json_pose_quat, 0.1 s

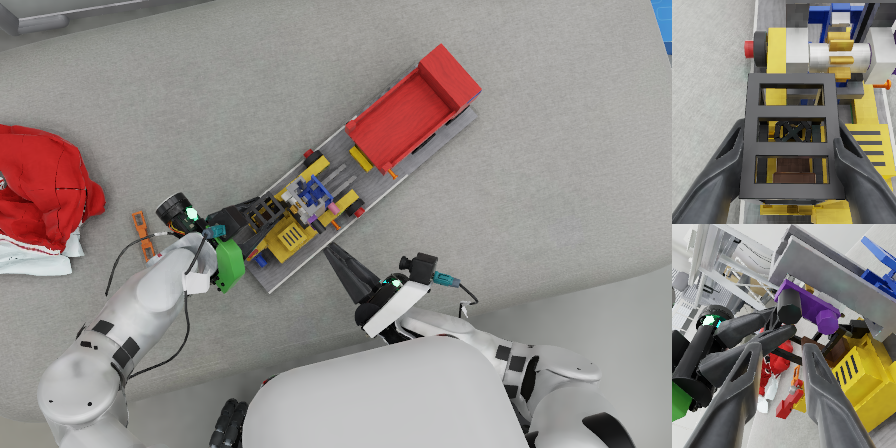R 247 -11 118, 88 47 1, 25 -44 -87, 19. L 318 74 105, 40 -77 -50, -89 -46 0, 34. Camera 204 9 1023, 9 -3 -100, -22 -97 1
{"right": {"position": [0.247, -0.011, 0.118], "rotation": [0.495, -0.675, 0.194, -0.512], "gripper": 0.019}, "left": {"position": [0.318, 0.074, 0.105], "rotation": [0.259, 0.739, -0.452, 0.427], "gripper": 0.034}}

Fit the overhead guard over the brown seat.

{"right": {"position": [0.246, -0.011, 0.118], "rotation": [0.495, -0.675, 0.193, -0.512], "gripper": 0.020}, "left": {"position": [0.316, 0.074, 0.100], "rotation": [0.259, 0.740, -0.452, 0.426], "gripper": 0.000}}
